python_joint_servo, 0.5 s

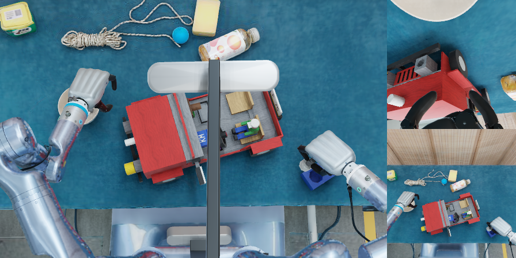R joints 28 -59 -11 -94 -105 61 -1, 272 -287 113, -29 45 -84, 78 63 6, 13, tips -28 100 106, -50 111 130, -53 87 95, -55 85 65, -70 83 53. L joints -72 -69 27 -102 37 67 -3, 436 230 146, -8 -58 -81, 98 -20 4, 40, tips 23 97 120, 45 126 140, 38 76 82, 48 75 63, 62 70 51. Camera 49 14 1346, 25 0 -97, 0 -100 0
right.servo_j([0.481, -1.026, -0.190, -1.633, -1.824, 1.073, -0.014])
right.gripper.move(0.013)
right.move_thumb(-0.028, 0.100, 0.106)
right.move_index(-0.050, 0.111, 0.130)
right.move_middle(-0.053, 0.087, 0.095)
right.move_ring(-0.055, 0.085, 0.065)
right.move_little(-0.070, 0.083, 0.053)
left.servo_j([-1.263, -1.206, 0.475, -1.782, 0.653, 1.170, -0.061])
left.gripper.move(0.040)
left.move_thumb(0.023, 0.097, 0.120)
left.move_index(0.045, 0.126, 0.140)
left.move_middle(0.038, 0.076, 0.082)
left.move_ring(0.048, 0.075, 0.063)
left.move_little(0.062, 0.070, 0.051)

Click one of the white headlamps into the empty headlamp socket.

right.servo_j([0.541, -0.997, -0.152, -1.695, -1.751, 1.054, 0.151])
right.gripper.move(0.000)
right.move_thumb(-0.028, 0.100, 0.107)
right.move_index(-0.050, 0.112, 0.130)
left.servo_j([-1.372, -1.175, 0.380, -1.920, 0.524, 1.163, -0.065])
left.gripper.move(0.050)
left.move_thumb(0.023, 0.097, 0.121)
left.move_index(0.045, 0.128, 0.140)
